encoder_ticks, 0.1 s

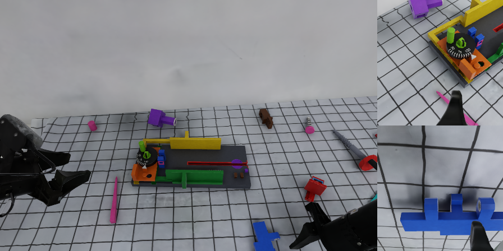R joints 11 78 -25 41 49 62, 150 -165 65, -7 50 -87, -99 -12 2, 31. L joints 34 66 -39 -59 62 99, 276 273 206, 60 -50 -63, -63 -77 1, 61. Camera 24 39 577, 69 2 -72, -1 -100 -4
2169,2934,1759,2518,2601,2752,31,2437,2803,1606,1373,2755,3174,61

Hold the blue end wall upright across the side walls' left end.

2223,3006,1791,2625,2499,2666,30,2437,2803,1606,1373,2755,3174,61
